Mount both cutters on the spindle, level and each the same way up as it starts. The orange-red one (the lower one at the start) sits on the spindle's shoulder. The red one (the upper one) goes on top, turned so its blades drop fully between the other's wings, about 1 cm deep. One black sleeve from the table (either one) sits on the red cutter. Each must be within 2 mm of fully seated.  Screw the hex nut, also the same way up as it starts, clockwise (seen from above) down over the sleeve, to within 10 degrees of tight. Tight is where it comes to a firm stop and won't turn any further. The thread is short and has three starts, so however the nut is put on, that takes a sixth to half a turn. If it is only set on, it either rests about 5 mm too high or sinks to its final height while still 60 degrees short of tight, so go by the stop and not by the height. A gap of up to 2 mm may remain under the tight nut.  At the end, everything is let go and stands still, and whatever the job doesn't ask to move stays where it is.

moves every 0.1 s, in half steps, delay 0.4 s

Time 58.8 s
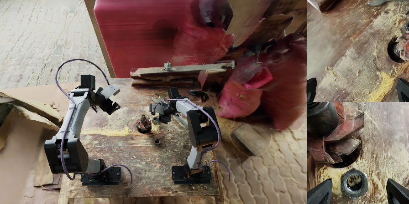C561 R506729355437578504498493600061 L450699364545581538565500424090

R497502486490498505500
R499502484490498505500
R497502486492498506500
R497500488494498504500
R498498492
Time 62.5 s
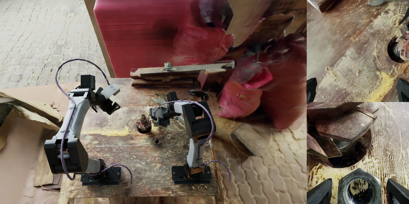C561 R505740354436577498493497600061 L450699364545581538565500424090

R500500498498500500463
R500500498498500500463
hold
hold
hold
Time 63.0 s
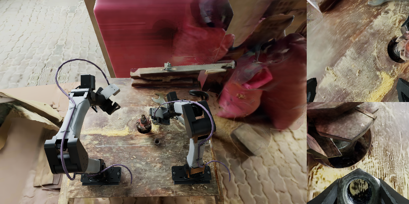C561 R505740354436576498493497600038 L450699364545581538565500424090

hold
R504494500
R508486502
R516474507
R519462515
R525424525506490500490
R528388534510482501490
R520358527512470503490
R514346509510460503490
R495350480506452502490
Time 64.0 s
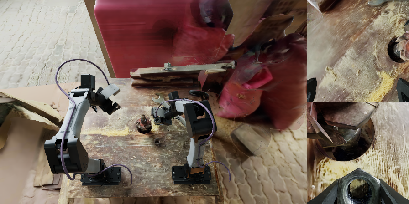C561 R508739353436577494494503600038 L450699364545581538565500424090

R484356461500448502490
R467370444496446500490
R454384435494444500490
R434406422492444498490
R425418417490448495490
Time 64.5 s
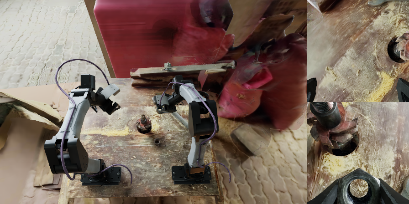C561 R511715362437577489477495597038 L450699364545581538565500424090

R432450424490460495490
R448476437492472496490
R467496448492484496490
R474500464494488496490
R481502475498492498490
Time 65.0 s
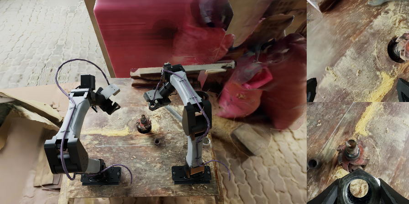C561 R498695355444577470446493584038 L450699364545581538565500424090

R483506479
R487508481
R487508487
R486506491
R484506493
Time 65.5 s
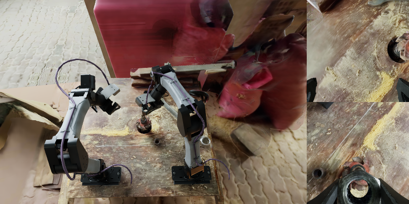C561 R491695349448576461437497578038 L450699364545581538565500424090

R484506491
R486500493
R490492493
R492488496
R492488494
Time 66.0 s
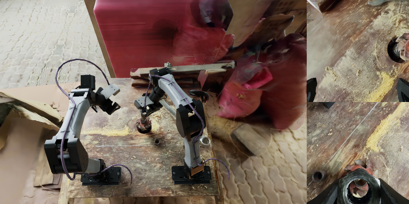C561 R489699347449576460436499577038 L450699364545581538565500424090

R494486494
R494486494
R494486494
R496486496
R498486498
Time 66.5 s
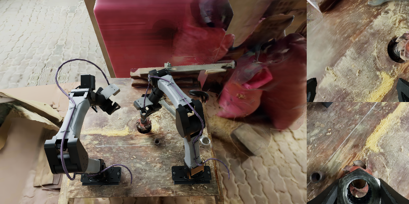C561 R488700347449576460437499577038 L450699364545581538565500424090

R500486500
R500490500
hold
hold
hold
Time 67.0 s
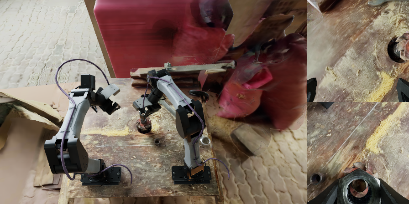C561 R488699346449577460436498577038 L450699364545581538565500424090

hold
R500508498
R500516496
R500522496
R500524498
R498522502
R498522504
R498522502
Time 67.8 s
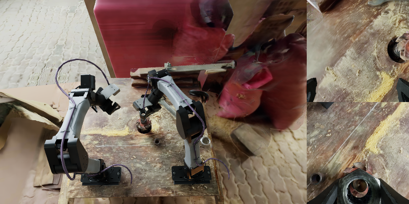C561 R488699345449577461437498577038 L450699364545581538565500424090

R498524502
R498526502
R502528498
R502528498
R502530498
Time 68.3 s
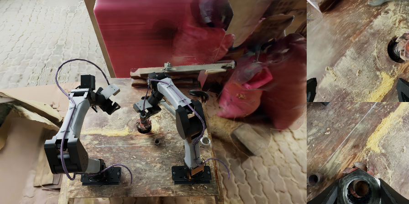C561 R488703345449577461437497577038 L450699364545581538565500424090

R502524498
R502524498
R500526498
R500526498
R500528500
